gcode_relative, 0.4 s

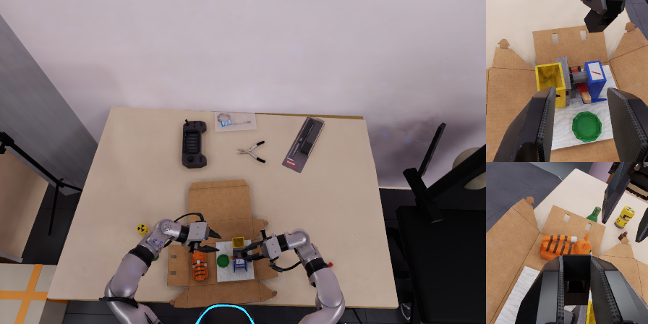R 267 -35 162, -28 92 -26, 89 35 30, 17. L 297 54 158, -7 -86 -50, -100 7 2, 35. Camera 67 -23 1098, 48 1 -87, 5 -100 2

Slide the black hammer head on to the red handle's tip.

T1 G91 G1 X13.5 Y23.4 Z1.2 A9.9 B9.9 C-7.0 S1.0
T2 G91 G1 X0.0 Y0.0 Z0.0 A0.0 B0.0 C0.0 S36.9
